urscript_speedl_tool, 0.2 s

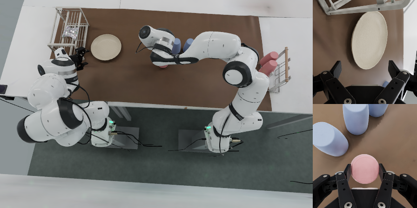R 49 1056 673, 31 93 21, 69 -7 -72, 60. L -454 1043 654, 38 65 65, 32 -76 57, 87. Camera 1168, 0 95 30, 100 0 0

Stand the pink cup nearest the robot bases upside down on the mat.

speedl(in_tool([0.000, -0.003, 0.004, -0.03, 0.00, 0.00]), a=5) # right
rq_move(198) # right
speedl(in_tool([0.000, 0.000, 0.000, 0.00, 0.00, 0.00]), a=5) # left
rq_move(0) # left
